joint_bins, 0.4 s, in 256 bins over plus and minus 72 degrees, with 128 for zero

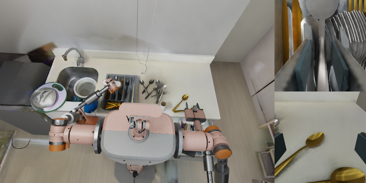R joints 61 -74 -79 -120 19 23 -1, 377 -423 118, 94 -2 -34, -2 -100 2, 78. L joints -114 -82 142 -100 -4 94 -47, 551 227 60, 42 1 -91, -7 -100 -5, 22. Camera -189 10 1293, 49 1 -87, 5 -100 2

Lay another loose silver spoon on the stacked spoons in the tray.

128 128 128 128 128 128 128 255 123 119 134 129 123 132 134 119
